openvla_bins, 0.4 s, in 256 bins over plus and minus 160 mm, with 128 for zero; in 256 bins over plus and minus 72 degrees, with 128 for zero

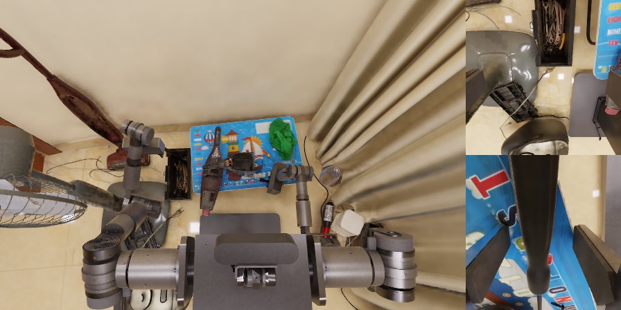R 196 146 1462, -20 25 95, -27 91 -30, 41. L -369 3 1243, 1 34 94, 100 -1 -1, 80. Camera 1448, 0 -32 -95

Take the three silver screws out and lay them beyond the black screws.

128 129 129 128 128 128 110 128 128 128 128 128 128 255
